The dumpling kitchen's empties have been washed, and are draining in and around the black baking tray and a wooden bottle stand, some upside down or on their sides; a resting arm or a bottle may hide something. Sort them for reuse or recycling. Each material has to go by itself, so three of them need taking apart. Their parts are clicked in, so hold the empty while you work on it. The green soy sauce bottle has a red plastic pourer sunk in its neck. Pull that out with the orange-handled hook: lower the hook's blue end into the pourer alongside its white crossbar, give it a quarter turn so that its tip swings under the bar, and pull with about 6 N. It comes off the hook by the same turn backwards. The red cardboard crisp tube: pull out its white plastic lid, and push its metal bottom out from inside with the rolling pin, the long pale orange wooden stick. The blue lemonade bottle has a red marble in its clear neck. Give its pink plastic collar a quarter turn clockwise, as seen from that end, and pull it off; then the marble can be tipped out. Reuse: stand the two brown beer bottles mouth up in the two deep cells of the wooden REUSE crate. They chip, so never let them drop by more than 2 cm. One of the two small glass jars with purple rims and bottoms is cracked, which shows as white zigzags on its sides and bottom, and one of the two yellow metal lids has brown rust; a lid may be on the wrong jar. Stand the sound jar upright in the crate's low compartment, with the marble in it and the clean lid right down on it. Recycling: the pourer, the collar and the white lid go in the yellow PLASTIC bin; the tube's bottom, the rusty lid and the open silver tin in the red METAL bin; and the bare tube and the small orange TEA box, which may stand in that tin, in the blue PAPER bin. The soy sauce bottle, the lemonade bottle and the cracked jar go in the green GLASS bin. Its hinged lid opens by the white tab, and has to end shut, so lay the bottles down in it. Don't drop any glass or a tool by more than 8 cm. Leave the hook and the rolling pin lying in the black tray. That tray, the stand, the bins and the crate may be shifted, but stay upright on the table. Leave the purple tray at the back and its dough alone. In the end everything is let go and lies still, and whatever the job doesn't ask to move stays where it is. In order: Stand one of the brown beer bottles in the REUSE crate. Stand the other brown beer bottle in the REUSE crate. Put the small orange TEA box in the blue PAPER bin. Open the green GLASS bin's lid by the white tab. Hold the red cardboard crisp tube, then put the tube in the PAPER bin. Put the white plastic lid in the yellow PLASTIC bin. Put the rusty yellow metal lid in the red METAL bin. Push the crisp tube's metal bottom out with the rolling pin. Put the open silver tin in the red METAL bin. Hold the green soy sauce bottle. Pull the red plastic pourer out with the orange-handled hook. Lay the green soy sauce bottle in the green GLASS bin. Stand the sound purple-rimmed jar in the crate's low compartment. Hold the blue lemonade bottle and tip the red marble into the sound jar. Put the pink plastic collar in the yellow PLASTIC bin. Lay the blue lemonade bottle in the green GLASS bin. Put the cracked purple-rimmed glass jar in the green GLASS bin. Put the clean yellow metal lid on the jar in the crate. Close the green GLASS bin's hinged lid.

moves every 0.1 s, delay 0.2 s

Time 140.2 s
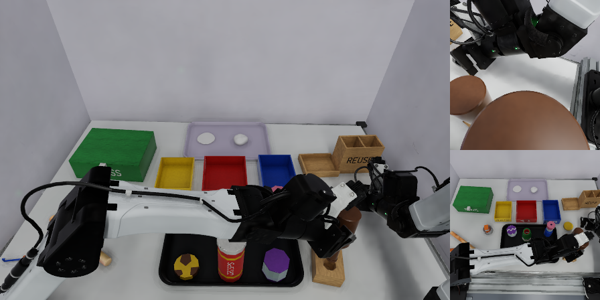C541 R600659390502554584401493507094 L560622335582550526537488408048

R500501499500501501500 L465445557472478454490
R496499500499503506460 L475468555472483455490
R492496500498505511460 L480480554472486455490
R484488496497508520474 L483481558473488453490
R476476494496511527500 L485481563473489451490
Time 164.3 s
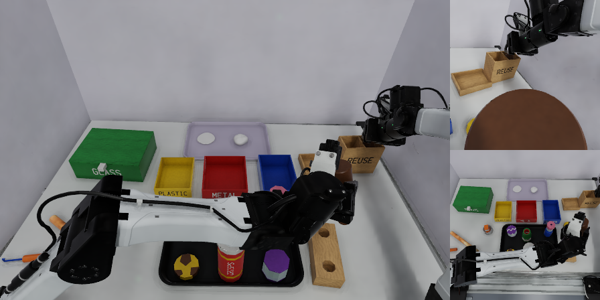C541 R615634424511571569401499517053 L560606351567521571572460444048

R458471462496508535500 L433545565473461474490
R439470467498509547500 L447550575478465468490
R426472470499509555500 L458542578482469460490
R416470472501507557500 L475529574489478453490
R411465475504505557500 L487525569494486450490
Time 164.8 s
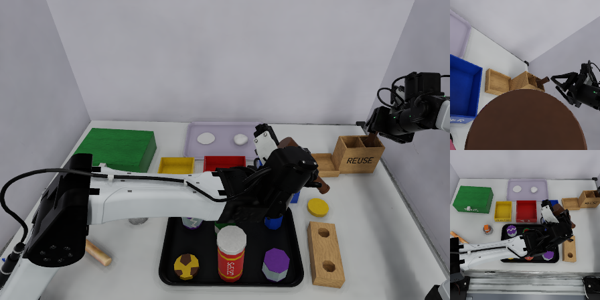C541 R605619412495570571408470524053 L540607370543525587563423491048

R411459475507503555500 L491517556498493453490
R413455474509502554500 L494507545502498456490
R422458472507503551500 L493497531504501463490
R431460472505505549500 L492490523505502468490
R448471483501506539500 L490490516504502473490
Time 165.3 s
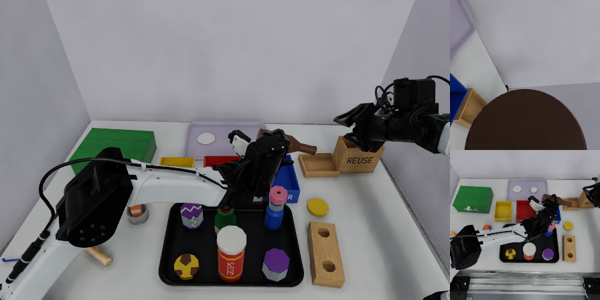C541 R573607398459551576445420524053 L535614395537510593516401504048

R463481494498506529500 L489492513503502476490
R479494510498505516500 L487498513502502480490
R486507517498503506500 L485503513501501482490
R492512515 L486507512500501488490
R495512512 L488510511499500494490
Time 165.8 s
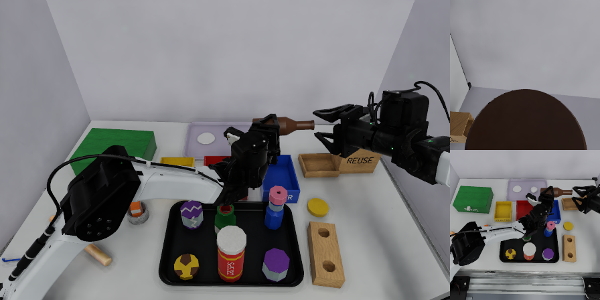C541 R555597390444530577480405523053 L533607401537492593483402499048

R497506508 L492511507
R497503507 L495513504
R497503507 L497513502
R497503507 L497513502
R497503507 L497514502
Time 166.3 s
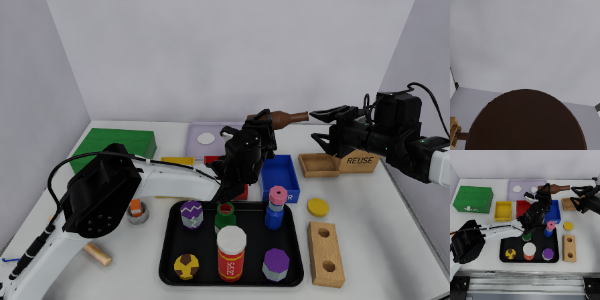C541 R554599391444531577481405525053 L530606404535489593474403498048

R497503507 L497513502
R498503507 L497513502
R498502507 L498509502
R499499505 L499504501
R499495503
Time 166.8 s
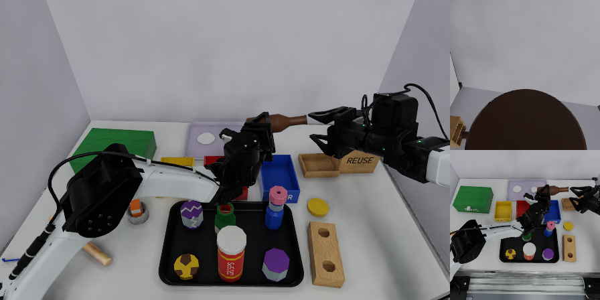C541 R553601392445532577480405526053 L529608404536490593475403499048

R500493501
R500495500
R500498500
hold
hold
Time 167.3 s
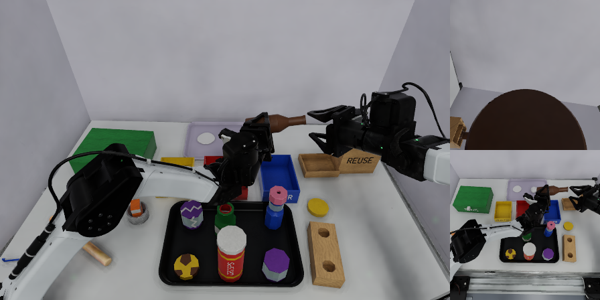C541 R553600393445532578481405525053 L529608404536490593475403499048

R497500503
R495500507501499500500
R489503515
R485507521
R484510522
R485510520499499500500
R490508515
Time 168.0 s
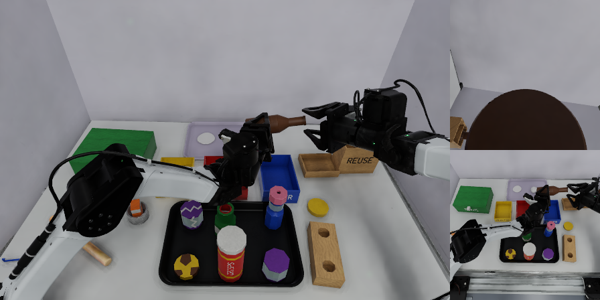C541 R550601397444531577480405524053 L529609404536490593475403499048

R493506511
R496504505
R497503502
R499501501
R499502501
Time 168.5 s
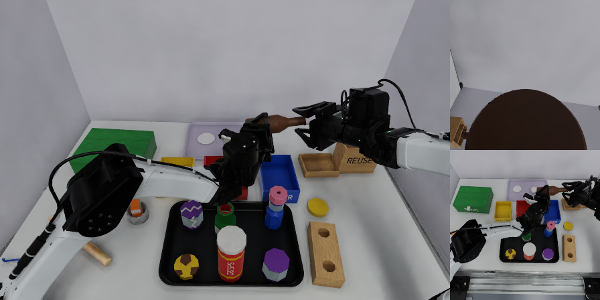C541 R546604402444532576480405525053 L529609404536490593475403499048

R500502501
R500503501
R500503501499500500460
R500502500499500500460
R500502500499500500461
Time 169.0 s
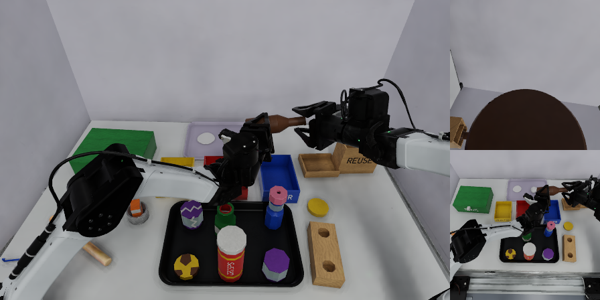C541 R546603402444531577480405524046 L529609404536490593475403499048

R500501500499500500477
R500501500499500500477
R500501500499500500477
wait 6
L500500500500500500524
L500500500500500500524
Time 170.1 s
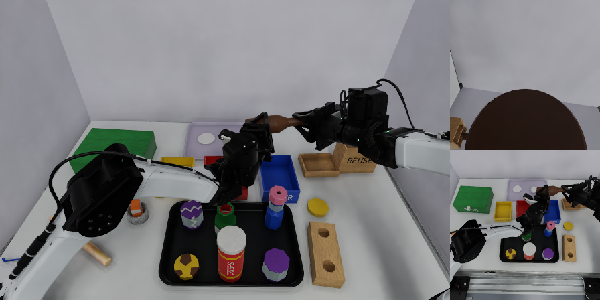C541 R546604403444532576480405525024 L529609404536490593475403499048

L500500500500500500523
R500495500
R499492500503500501490
R499492500503500501490
R500492500503500501490
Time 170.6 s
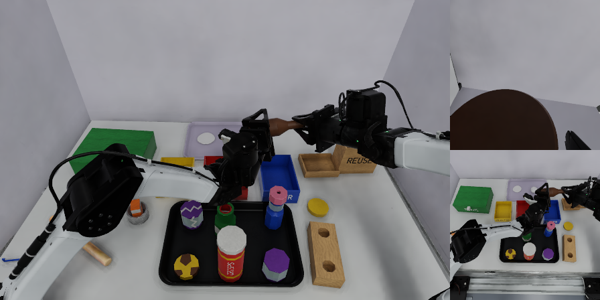C541 R546606402444535576479406528024 L529609404536490593474403499070

R500492500
R500493500
R500493500 L500500501
R500493500 L499499501
R499493500 L497495494501499499500
R499493500 L494491487502498498500
R499494500 L488492475502498498500
R499496499 L482490465502497498500
R500498499501499499490 L482485455503500501500
R501500498 L483481452504503504500
R508507501499499491490 L477488460506510520492
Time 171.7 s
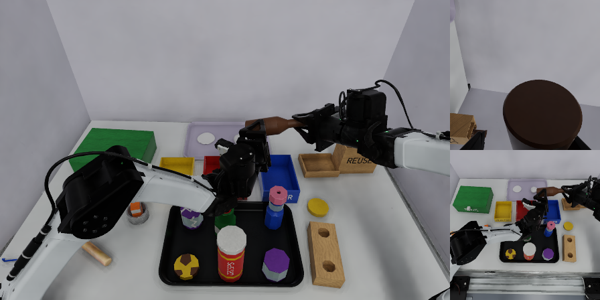C541 R546605403444533576479406526024 L526614398535492593477403500070

R514514503498499484490 L470497471508515535492
R529517510498497471490 L465503485510520546494
R541517515498495462490 L462506498511522551500
R567513526498495453490 L460514505512524553500
R585517530497495447490 L461526504511527555500
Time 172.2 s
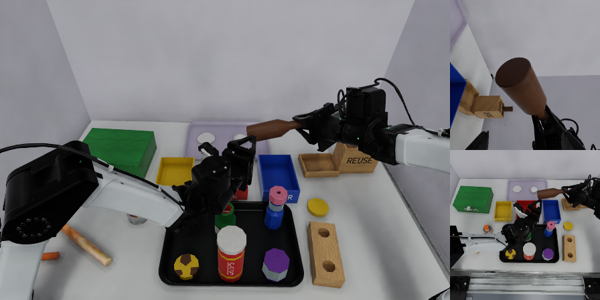C541 R548605403447539575467409523024 L516613384550500586508400496063

R597523531494498442490 L461536499510531555500
R602526529491501440490 L460541495510533554500
R592527522486500440490 L455542489511537551500
R584525516483499440490 L451542484511540548500
R568520509480497446490 L446540478513545542500
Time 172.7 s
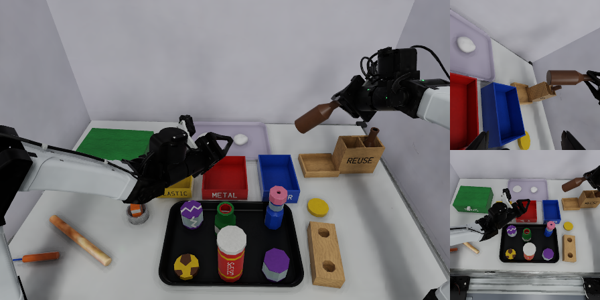C541 R579599419477555581423440519024 L498619389565525571558423474063

R558516504479496451490 L443538474514549538500
R541519501482496464490 L439535468517552530500
R530523500485497474490 L437531464519555523500
R519534496487499485490 L435528461523553512500
R513539497489500492490 L436523460525551503500
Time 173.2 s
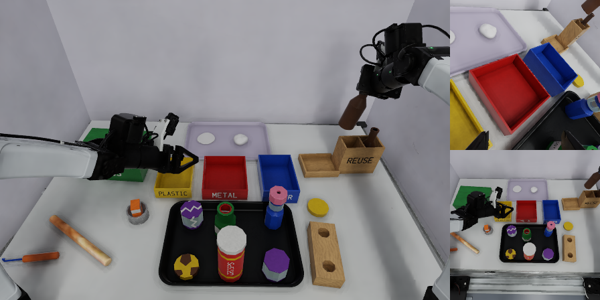C541 R598596427508564577403489520024 L473630389575549545565461435063

R509532497491501496490 L438521459530543494500
R507527497492501497490 L441519461533538488500
R507521497493501498490 L444529459531527484500
R507519498493501497490 L447534460528518482500
R507519498493501497490 L465533464518509484500
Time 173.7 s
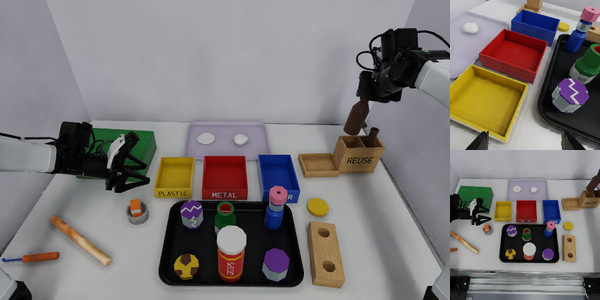C541 R600600427511566574402496519024 L445638383587543524530493405063

R507519497493501498490 L482526473511504488500
R507519498493501498490 L499514483505503491500
R507519497493501497490 L506507488499502493500
R507519497494501498490 L506502491497502494500
R506516497494501498490 L505500491495502495500
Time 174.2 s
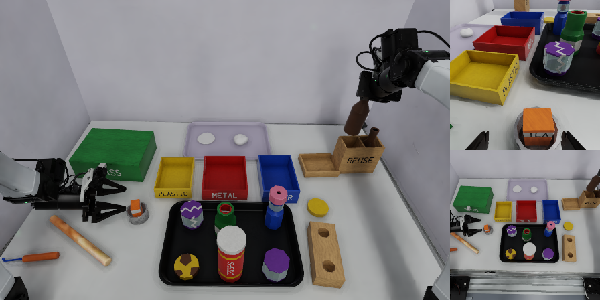C541 R600600427511566574402496519024 L432651374592530525524506403063

R506511496496501498490 L504500491494502495500
R504508496497501499490 L504500491493502495500
R502504497 L504500491493502495500
R500503498 L504500491493502495500
R499502499 L504501491493502495500
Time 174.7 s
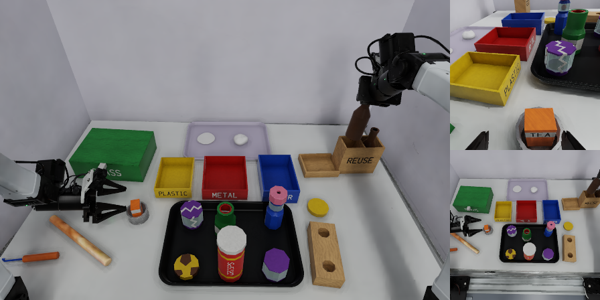C541 R601604427513569571402499520024 L432652374592529526524508403063

R499502499 L503501492494501496500
L502501494496501497500
L501501496
R500498500 L500501498
R500497501
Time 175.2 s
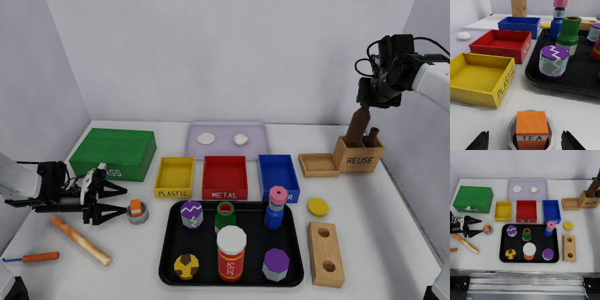C541 R601605427514570570402499520024 L433652373594526523523503403063

R499497501
R499497500
R499497501
R500499500 L501500505502499501500
R501500500 L503500509503498501500
R501501499 L509503510503497500500
R502499500 L514505511504497500500
